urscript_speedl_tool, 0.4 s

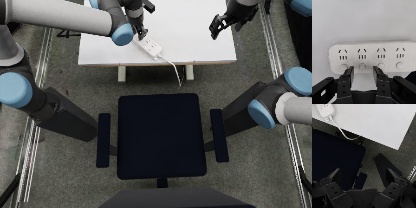R 247 555 434, -1 100 0, 93 1 38, 85. L -84 789 603, 0 100 1, 71 0 -70, 37. Camera 859, 1 95 30, 100 -1 0

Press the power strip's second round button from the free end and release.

speedl(in_tool([0.000, 0.000, 0.000, 0.00, 0.00, 0.00]), a=5) # right
rq_move(0) # right
speedl(in_tool([0.000, -0.002, 0.012, 0.00, 0.01, 0.00]), a=5) # left
rq_move(254) # left
